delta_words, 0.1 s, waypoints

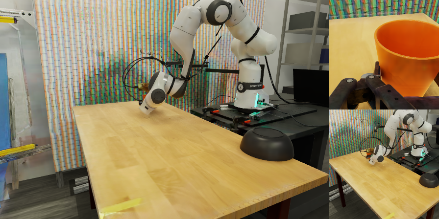R -97 283 1300, -20 30 93, 98 -1 21, 68. Camera 319, 0 24 97, 100 0 0

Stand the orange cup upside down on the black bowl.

R left 1 down 1 away 2 tipleft 1 close 40
